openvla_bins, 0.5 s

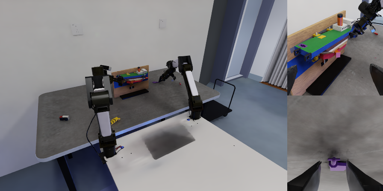R 157 -141 1540, -55 54 63, -46 43 -78, 29. L -173 -115 1040, 41 -24 88, 90 21 -37, 88. Camera 666, 0 -87 -49

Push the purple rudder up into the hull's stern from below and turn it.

123 133 135 128 128 128 85 128 128 128 128 128 128 255
